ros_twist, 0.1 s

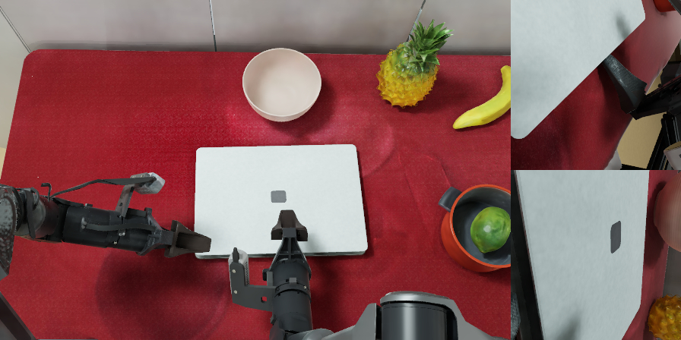R 215 -40 68, 84 1 -54, 54 3 84, 100. L 204 118 95, -2 -86 -52, -26 -50 83, 100. Camera -10 11 961, 37 0 -93, 1 -100 0

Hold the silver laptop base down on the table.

right_twist: {linear: {x: 0.029, y: 0.002, z: -0.002}, angular: {x: 0.00, y: 0.00, z: 0.00}}
right_gripper: {position: 0.100}
left_twist: {linear: {x: -0.003, y: 0.000, z: -0.002}, angular: {x: 0.00, y: 0.00, z: 0.00}}
left_gripper: {position: 0.100}
